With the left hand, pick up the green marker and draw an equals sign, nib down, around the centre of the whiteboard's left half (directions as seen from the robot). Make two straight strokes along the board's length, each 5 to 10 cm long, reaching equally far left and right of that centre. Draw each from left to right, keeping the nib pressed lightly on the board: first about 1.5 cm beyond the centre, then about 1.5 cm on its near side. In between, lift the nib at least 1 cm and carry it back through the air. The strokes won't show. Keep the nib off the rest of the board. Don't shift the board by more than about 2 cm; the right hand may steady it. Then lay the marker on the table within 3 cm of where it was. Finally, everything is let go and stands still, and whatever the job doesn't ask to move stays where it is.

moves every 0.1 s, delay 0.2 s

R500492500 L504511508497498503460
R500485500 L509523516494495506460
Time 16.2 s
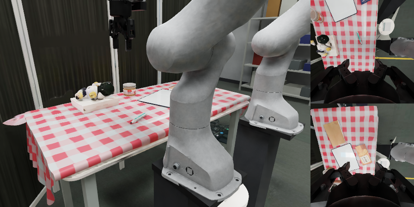C519 R566511524498600504563504422085e642431428 L469512441497600502563503423083e547431349

R500479500 L512532523492494508464
R501487499 L506519515496497505473
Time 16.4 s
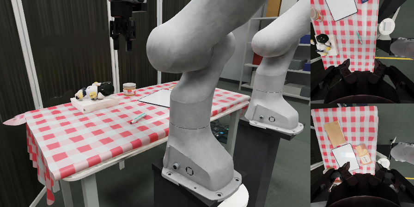C519 R566509524498600504563505422085e643431428 L471516443494600498565503424072e546429351

R500489499 L502516510496497505482
R500487499 L504520510494495506490
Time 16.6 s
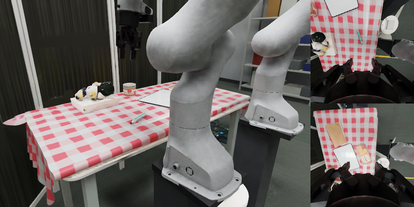C519 R566505524498600504563504422085e643431428 L473522448489599493568502426050e545428356

R500480500 L510533518492495508500
R500487499 L506522514496497505500
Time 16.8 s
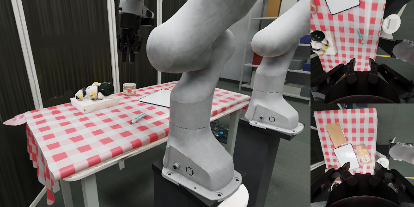C519 R566503524498600504563505422085e643431428 L473525449486598489570502428045e543426359

R500489499 L500517509496497504500
R500487500 L501520509494495506500
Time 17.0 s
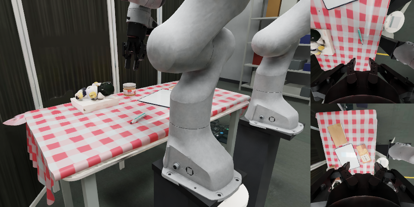C519 R566499524498600504563505422085e643431427 L476532453482597485571502430045e541425364

R500480500 L509533516491495507500
R500486499 L506523513495497504500
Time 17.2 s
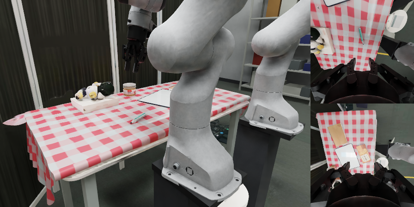C519 R566496524498600504563505422085e643431427 L477537454478595478574502433045e538424372

R500489499 L500517509495496504500
R500487500 L500521508494495506500
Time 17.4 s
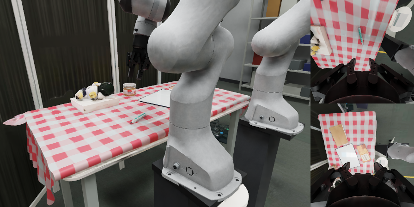C519 R566493524498600504563505422085e643431427 L478542457477594475575501434045e535423376

R500480500 L509535514491495507500
R500487500 L505524511495497503500
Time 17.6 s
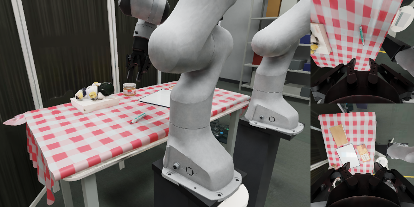C519 R566491524498600504563505422085e643431427 L478545457474592470577502437045e530423383

R500489500 L498518507495497504500
R500487500 L500521506493495506500
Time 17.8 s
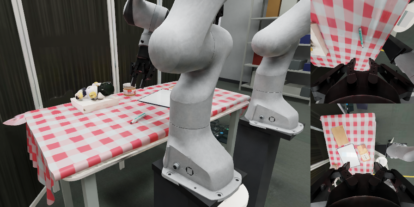C519 R567487524498600505563505422085e643431427 L480552460472589465579500438045e525423389

R500481500 L507534509491495506500
R500487500 L504526510495497503500
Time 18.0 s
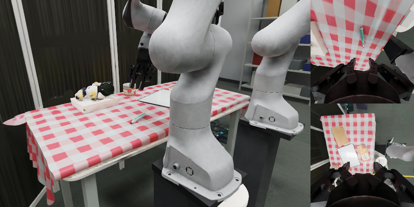C519 R567484524498600505563505422085e643431428 L481558461469585458581501442045e517426399

R499493501 L496513504496498503500
R499493501 L498509500496497503500
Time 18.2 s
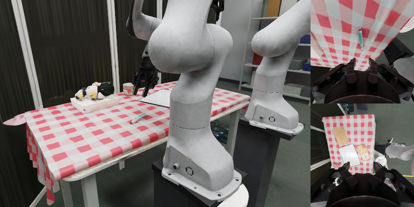C519 R567482523498600505563505422085e643431428 L481563463469584455582500443045e513427403

R500490500 L502517501495497503500
R500491499 L500517502497498502500
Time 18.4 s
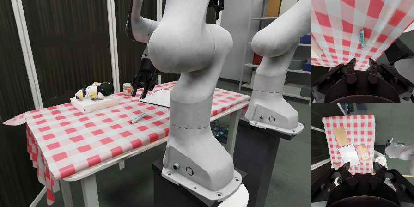C519 R566481524498600504563505422085e643431428 L481564462468582452583500445045e510429407

R500495500 L497510502497499502500
R500496500 L499506501
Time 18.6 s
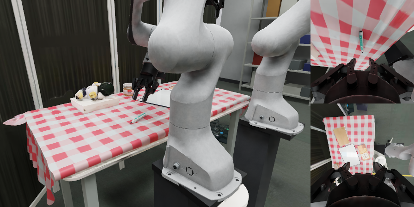C519 R567479524498600504563505422085e642431428 L481568462468580449584500446045e507431410

R500496500 L501507502498499501500
R500496500 L500509501498498501500
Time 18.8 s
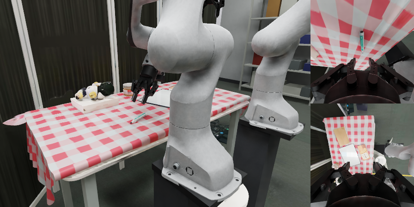C519 R567478524498600504563505422085e642431428 L481569462467579448584500446045e505433412

R499496501 L499508501498498502500
R499496501 L499507501
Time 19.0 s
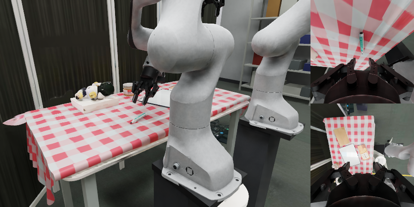C519 R567477524498600504563505422085e642431428 L481571462467578447585500447045e504434414

R500497500 L500504501
hold
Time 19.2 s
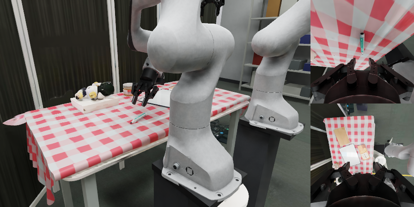C519 R566477524498600504563505422085e642431429 L481572462467577446585500448045e503435415

hold
hold
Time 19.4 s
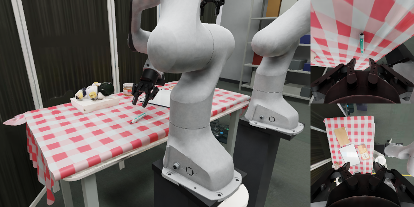C519 R566476524498600504563504422085e642430429 L481572463467577446586500448045e503435416

hold
L498512497499499500500
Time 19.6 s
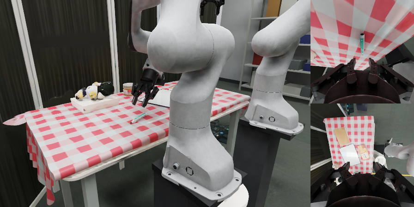C519 R567476524498600504563504422085e642430429 L481573462467577446586500448045e503435416

L497520495
L497522495
L498516498
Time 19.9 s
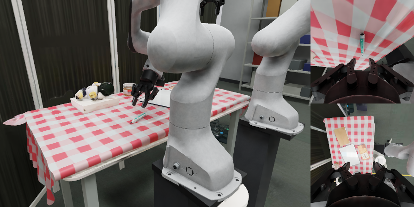C519 R567476524498600504563504422085e642430429 L480576461467576444586500449045e501437418

L498510500
L499511499
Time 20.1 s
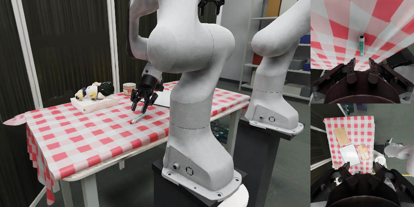C519 R567476524498600504563504422085e642430429 L479580460467577445586500449045e499439420

L499510499500499500500
L499508500
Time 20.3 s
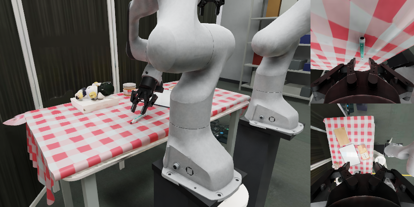C519 R567476524498600504563504422085e642430429 L479582460467577445586500449045e499440420

L499506500
L500506500
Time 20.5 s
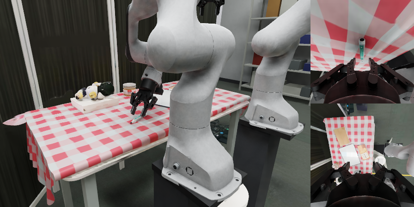C519 R567476524498600504563504422085e642430429 L479584460468576444586500449045e498441422

L500506500
L500506501
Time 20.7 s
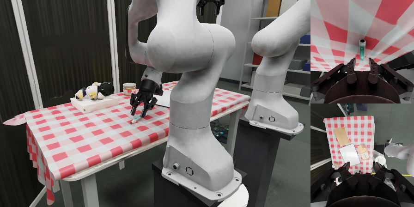C519 R567476524498600504563504422085e642430429 L479585460468576444586500449045e497441422

L500504501
L500502500
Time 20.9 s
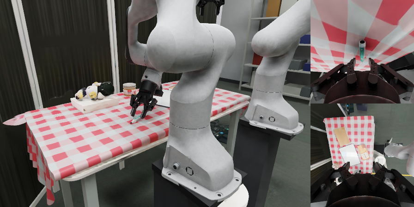C519 R567476524498600504563504422085e642430429 L479586460468576444586500449045e497442423

hold
hold
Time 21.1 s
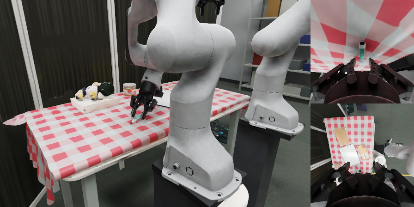C519 R567476524498600504563504422085e642430429 L479586460468576444586500449045e497442423

L499502499
L498503497
L499503497
L500502498
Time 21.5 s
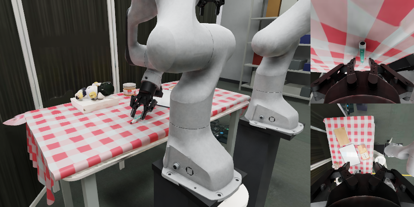C519 R567476524498600504563504422085e642430429 L479587459468576444586500449045e497442423

hold
hold
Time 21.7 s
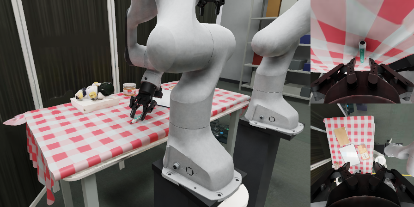C519 R567476524498600504563504422085e642430429 L479587459468577444586500449045e497442423

L501500500500499500460
L501500500500499500460
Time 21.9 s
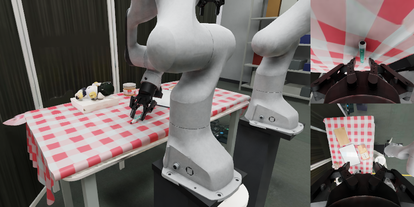C519 R567476524498600504563504422085e642430429 L479587459468577444586500449045e497442423

L501500500500500500460
L500500500500500500468
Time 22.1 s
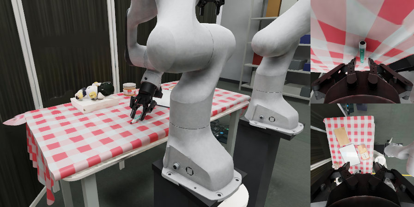C519 R567476524498600504563504422085e642430429 L479587459468577444587500450032e497442423

L500500500500500500477
L500500500500500500485
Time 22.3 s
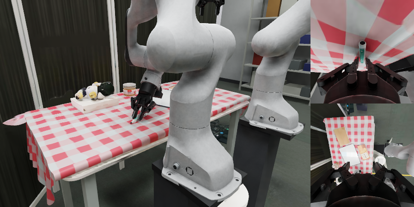C519 R567476524498600504563504422085e642430429 L479587459468577444587500450015e497442423

L500500500500500500486
L500500500500500500486
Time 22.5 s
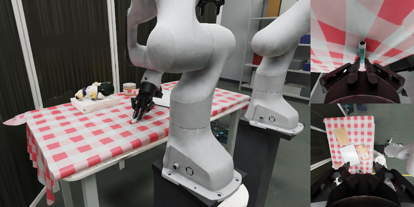C519 R567476524498600504563504422085e642430429 L479587459468577444587500450014e497442423

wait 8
L500490500
L500481500
L502472503505493499490
L504471507511487497490
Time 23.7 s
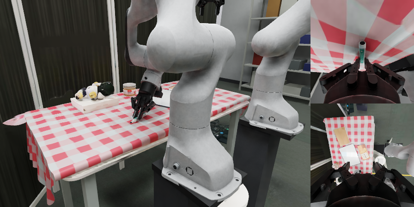C519 R567476524498600504563504422085e642430429 L478584459468577444587500450014e498440421

L505477512514486497490
L506481515513486498490
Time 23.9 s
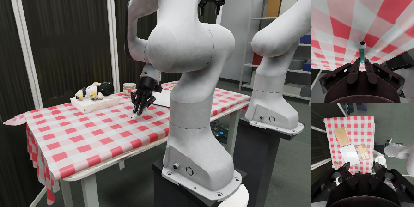C519 R567476524498600504563504422085e642430429 L479578461474581448591503459014e500436416

L511487521512486499490
L511488524513486500490
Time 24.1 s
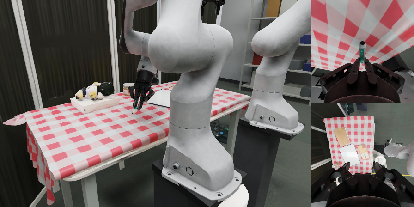C519 R567476524498600504563504422085e642430429 L480574464480586454595505469014e503433412

L508490524513486501490
L509491523513486501490
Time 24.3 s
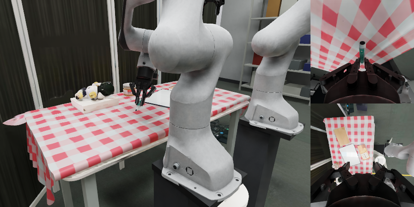C519 R567476524498600504563504422085e642430429 L482572470485590460598508480014e504432410

L510493524513486502490
L510493525513486503490
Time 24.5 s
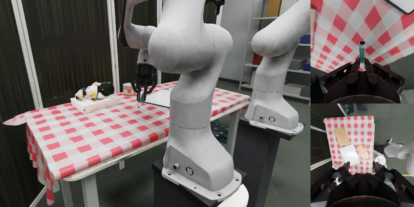C519 R567476524498600504563504422085e642430429 L484570476488594469599511494014e506431408

L510494524513487504490
L509495525513487505490
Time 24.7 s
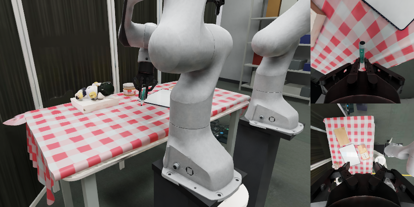C519 R567476524498600504563504422085e642430429 L486569481489596475599513503014e507430408

L508497525513486506490
L507498525512486507490
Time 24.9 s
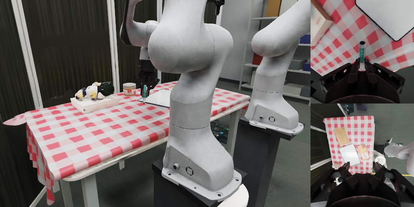C519 R567476524498600504563504422085e642430429 L488568486488598483598515514014e508430407

L508498526511487508490
L508499527511487508490
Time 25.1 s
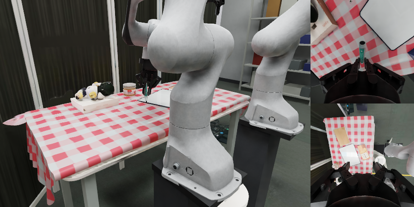C519 R567476524498600504563504422085e642430429 L489567491484598491595518526014e509430408

L507500528511487509490
L506501527511487510490
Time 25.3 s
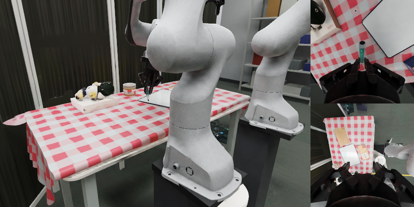C519 R567476524498600504563504422085e642430429 L491567497479598496591521537014e510430409

L506501527510487511490
L507501528510487512490
